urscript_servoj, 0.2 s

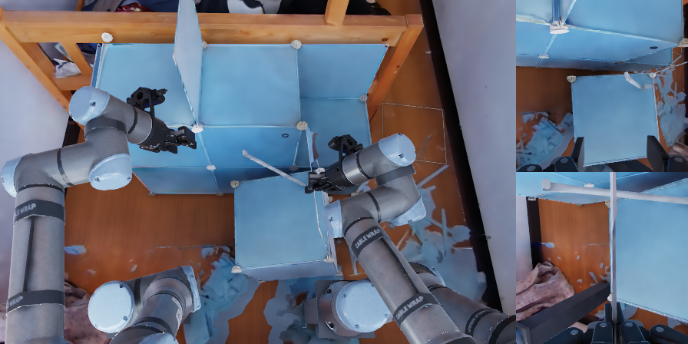R joints -72 -68 -140 -50 121 22, 314 -197 815, 0 54 -84, -1 -84 -54, 4. L joints -76 -68 -118 -81 64 11, 393 145 927, 15 -42 -90, 0 -91 42, 59. Camera -34 -52 1794, 38 0 -93, 0 -100 0
servoj([-1.2508, -1.1948, -2.4424, -0.8780, 2.1124, 0.3781]) # right
rq_move(242) # right
servoj([-1.3237, -1.1864, -2.0640, -1.4167, 1.1141, 0.1942]) # left
rq_move(83) # left

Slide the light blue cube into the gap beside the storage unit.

servoj([-1.1779, -1.2008, -2.4569, -0.8076, 2.1116, 0.4637]) # right
rq_move(255) # right
servoj([-1.3652, -1.1981, -2.0901, -1.3855, 1.0936, 0.1567]) # left
rq_move(82) # left
